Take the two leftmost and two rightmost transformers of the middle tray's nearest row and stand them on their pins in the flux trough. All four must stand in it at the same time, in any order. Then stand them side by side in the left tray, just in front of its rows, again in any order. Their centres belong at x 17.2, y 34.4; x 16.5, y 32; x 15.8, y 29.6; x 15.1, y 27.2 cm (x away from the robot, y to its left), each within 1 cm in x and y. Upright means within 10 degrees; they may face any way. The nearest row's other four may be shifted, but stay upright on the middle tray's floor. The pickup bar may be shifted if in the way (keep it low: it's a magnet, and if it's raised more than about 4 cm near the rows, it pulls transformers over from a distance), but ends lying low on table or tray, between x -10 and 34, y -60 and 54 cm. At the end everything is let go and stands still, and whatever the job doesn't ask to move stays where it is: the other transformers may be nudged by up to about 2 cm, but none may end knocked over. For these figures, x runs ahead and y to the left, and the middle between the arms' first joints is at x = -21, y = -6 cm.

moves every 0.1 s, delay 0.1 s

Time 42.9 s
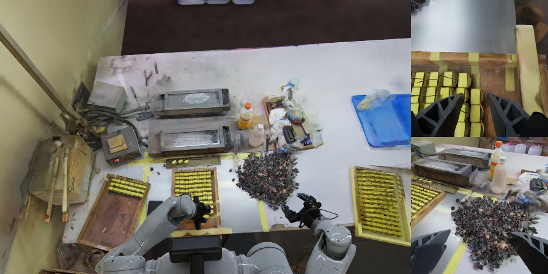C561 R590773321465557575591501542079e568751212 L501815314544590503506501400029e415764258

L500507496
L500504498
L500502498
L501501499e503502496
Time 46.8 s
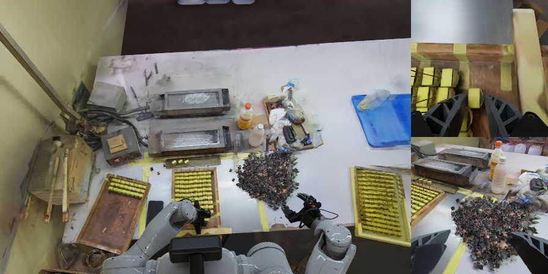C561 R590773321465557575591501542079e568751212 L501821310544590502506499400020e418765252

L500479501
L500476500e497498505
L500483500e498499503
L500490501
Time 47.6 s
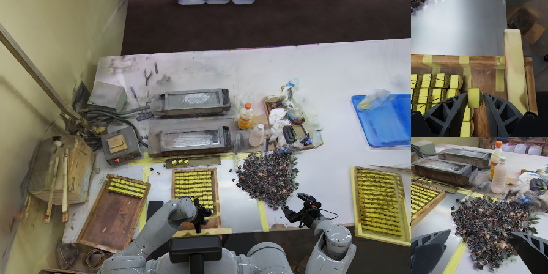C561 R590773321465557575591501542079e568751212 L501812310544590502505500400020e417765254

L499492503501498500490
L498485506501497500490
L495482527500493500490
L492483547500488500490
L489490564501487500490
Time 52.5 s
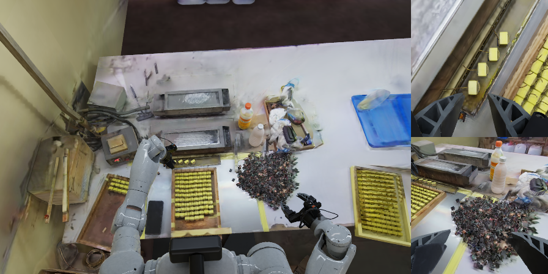C561 R590773321465557575591501542079e568751212 L456812384525595517555500417030e426750295

L498500500
hold
hold
hold
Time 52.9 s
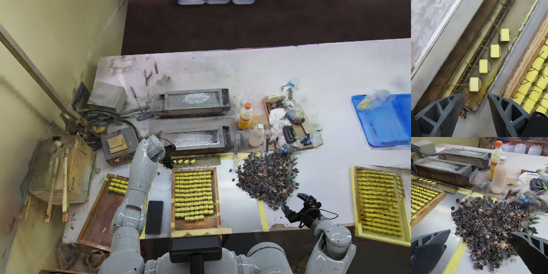C561 R590773321465557575591501542079e568751212 L456812384525596516555500417030e427749296

hold
L504513503
L508527507
L508526504
L503516502
L500509502
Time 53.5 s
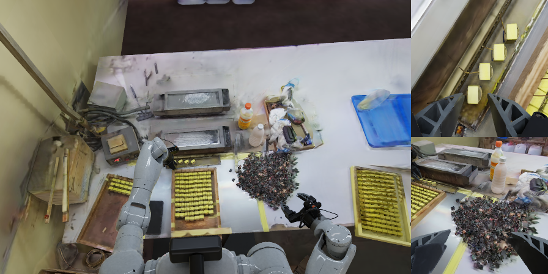C561 R590773321465557575591501542079e568751212 L458821386524596516555500416030e431749297

L500507501
L500503501501500500479
L500499501500500500479
L500499500500500499489
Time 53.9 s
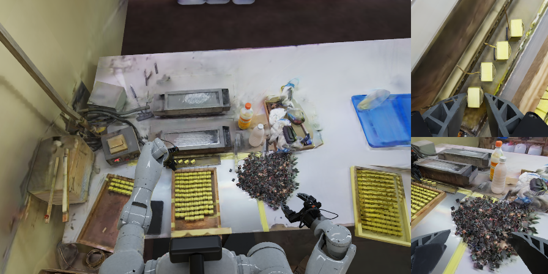C561 R590773321465557575591501542079e568751212 L458823386524596516555500416020e432749298

L500499500500500499490
L500492500500500500490
L499486500500500500490
L499480501
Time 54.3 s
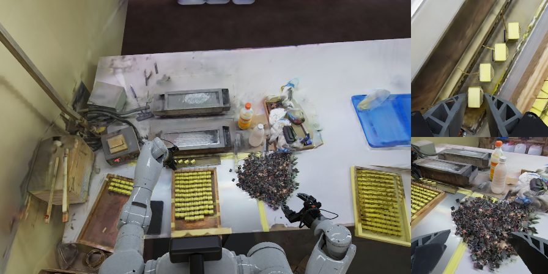C561 R590773321465557575591501542079e568751212 L458820386525596515555499416020e431749298

L499477501
L499482502
L499489502
L499496501
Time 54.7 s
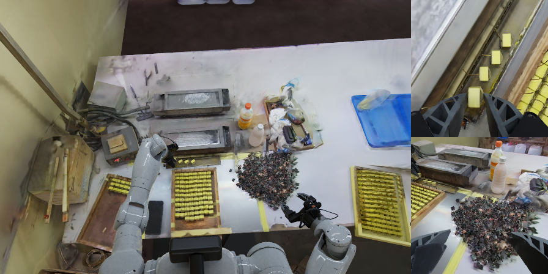C561 R590773321465557575591501542079e568751212 L458813386525596516555499416020e429748298

hold
Le495498500
Le495498500
L497500500
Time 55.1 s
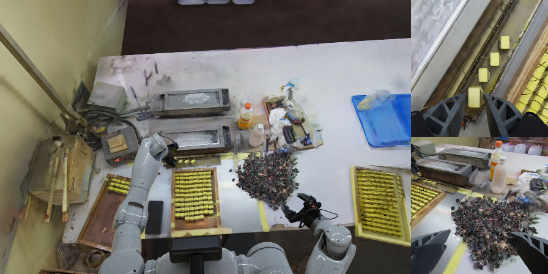C561 R590773321465557575591501542079e568751212 L458813386525596516555499416020e428748298

hold
hold
hold
L498493499500502500490
L496486497500505500490
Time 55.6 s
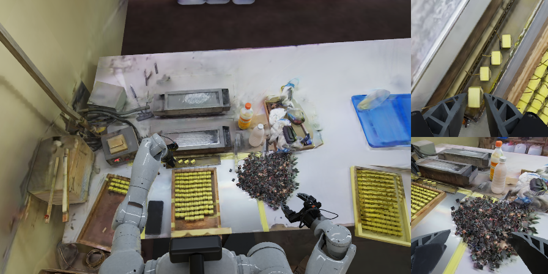C561 R590773321465557575591501542079e568751212 L458812386525596515554499416020e427747298

L484481488501510500490
L474480479501515500490
L459491466501519501490
L452498457501522501490e444494471
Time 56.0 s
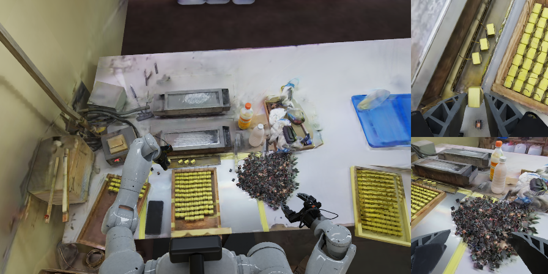C561 R590773321465557575591501542079e568751212 L450805378528595511538500408020e417747293

L447502453500521501490e442488468
L445502454500521502490
L449502453499520501490
L448501454500519501490
